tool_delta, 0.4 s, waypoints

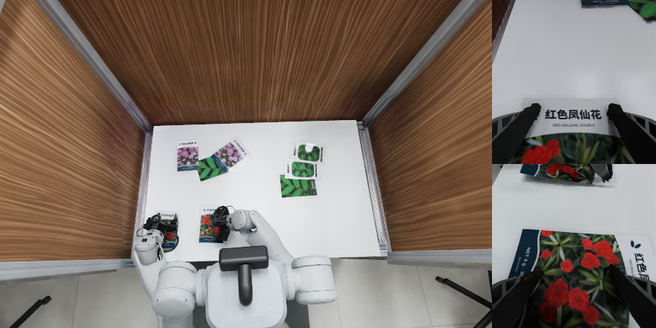R -172 1286 134, -63 77 -2, -5 -1 100, 81. L -393 1286 185, 2 76 65, 100 0 -4, 82. Camera 1301, -1 95 33, 100 1 0

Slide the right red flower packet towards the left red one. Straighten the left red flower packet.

R512487513507500495501 L500497503505500495500
